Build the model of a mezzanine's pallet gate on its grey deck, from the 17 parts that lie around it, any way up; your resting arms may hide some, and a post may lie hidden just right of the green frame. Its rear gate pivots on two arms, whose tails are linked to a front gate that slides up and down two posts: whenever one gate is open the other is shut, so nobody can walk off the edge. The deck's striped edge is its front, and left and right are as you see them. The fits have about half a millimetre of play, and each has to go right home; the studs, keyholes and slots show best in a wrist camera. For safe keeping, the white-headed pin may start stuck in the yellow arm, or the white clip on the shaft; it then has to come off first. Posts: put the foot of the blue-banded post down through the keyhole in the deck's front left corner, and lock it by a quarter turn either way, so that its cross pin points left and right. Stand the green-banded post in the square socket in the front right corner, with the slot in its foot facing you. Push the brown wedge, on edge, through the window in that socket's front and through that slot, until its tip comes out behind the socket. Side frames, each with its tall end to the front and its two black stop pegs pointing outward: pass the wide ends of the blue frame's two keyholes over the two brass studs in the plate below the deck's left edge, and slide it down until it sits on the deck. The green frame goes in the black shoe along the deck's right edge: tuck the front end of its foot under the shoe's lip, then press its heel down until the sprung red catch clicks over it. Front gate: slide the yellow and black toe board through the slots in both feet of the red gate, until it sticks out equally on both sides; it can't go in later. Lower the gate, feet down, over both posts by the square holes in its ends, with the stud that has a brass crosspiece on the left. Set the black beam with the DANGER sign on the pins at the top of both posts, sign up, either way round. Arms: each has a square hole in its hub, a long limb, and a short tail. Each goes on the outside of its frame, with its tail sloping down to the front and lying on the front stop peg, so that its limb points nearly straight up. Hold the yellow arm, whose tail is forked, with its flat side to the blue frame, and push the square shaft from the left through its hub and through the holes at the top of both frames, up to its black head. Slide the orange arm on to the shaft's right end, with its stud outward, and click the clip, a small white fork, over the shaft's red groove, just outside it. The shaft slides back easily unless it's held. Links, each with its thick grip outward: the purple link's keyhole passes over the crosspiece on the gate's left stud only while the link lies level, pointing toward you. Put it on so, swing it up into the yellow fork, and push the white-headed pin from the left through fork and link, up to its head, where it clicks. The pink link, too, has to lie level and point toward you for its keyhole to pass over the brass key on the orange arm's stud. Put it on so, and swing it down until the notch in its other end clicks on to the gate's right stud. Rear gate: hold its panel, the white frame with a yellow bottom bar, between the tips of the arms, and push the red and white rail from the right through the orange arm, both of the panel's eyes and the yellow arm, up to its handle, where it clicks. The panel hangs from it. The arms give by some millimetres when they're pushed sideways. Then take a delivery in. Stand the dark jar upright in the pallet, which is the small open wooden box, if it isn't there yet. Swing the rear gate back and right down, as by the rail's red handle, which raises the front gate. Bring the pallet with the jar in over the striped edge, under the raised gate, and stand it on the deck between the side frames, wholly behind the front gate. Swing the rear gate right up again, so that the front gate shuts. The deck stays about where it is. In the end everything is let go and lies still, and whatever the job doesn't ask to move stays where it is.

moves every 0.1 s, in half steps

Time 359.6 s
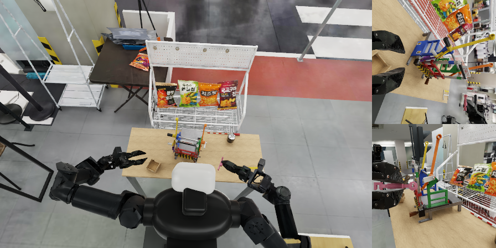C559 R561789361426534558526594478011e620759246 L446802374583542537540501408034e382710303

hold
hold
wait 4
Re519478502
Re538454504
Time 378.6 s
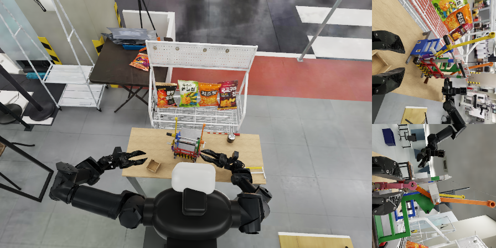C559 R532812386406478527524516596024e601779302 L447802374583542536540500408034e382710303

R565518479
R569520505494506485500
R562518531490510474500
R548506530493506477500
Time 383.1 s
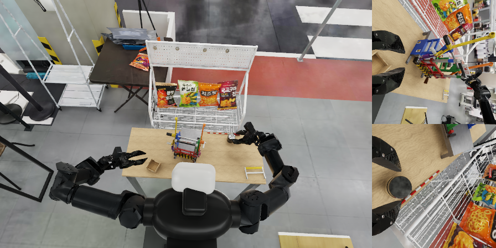C559 R594831427446571546564500577066e622750318 L447802374583542536540500408034e382710303

R500502498500500500514
R500504498498500500507
hold
hold
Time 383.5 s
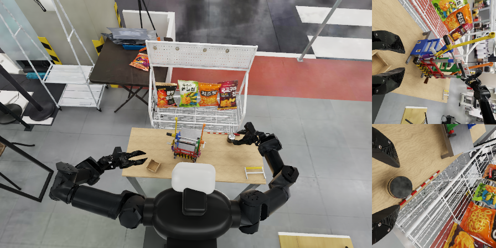C559 R595831426446571545564500577077e622750318 L447802374583542536540500408034e382710303

hold
hold
hold
hold
R497512505
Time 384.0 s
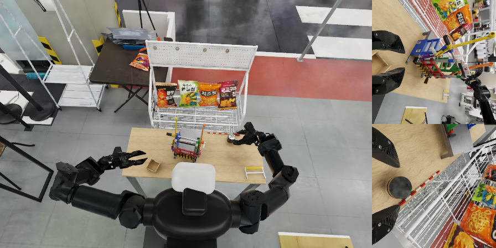C559 R594832427446571545564500577077e622750319 L447802374583542536540500408034e382710303

R494522510
R494522510
R498518509
R497514507
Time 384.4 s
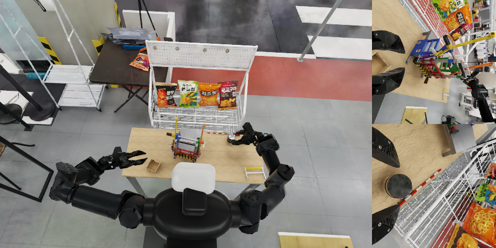C559 R593836428446571545564500577077e618752322 L447802374583542536540500408034e382710303

R495514505
R497508505
R497508505
R497510505
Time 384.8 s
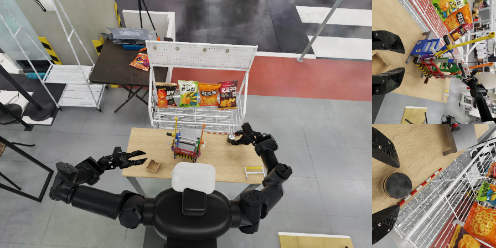C559 R593837429446571545564500577077e616753323 L447802374583542536540500408034e382710303

R495514503
R498508502
hold
hold
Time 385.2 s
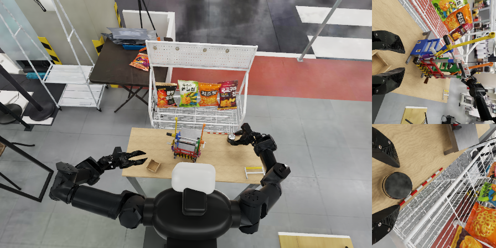C559 R592839430446571545564501577077e614754324 L447802374583542536540500408034e382710303

hold
hold
R498500500502500500460
R498500500502500500460
R500500498500500500460
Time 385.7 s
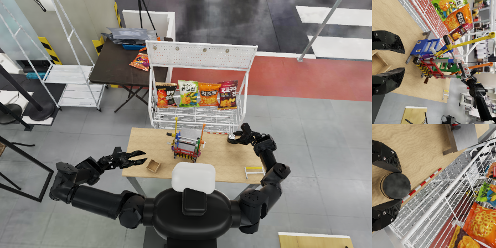C559 R591839430446571546564500577055e615754324 L447802374583542536540500408034e382710303

R503502497500502500460
R503502497500500500460
R502502498498500500460
hold
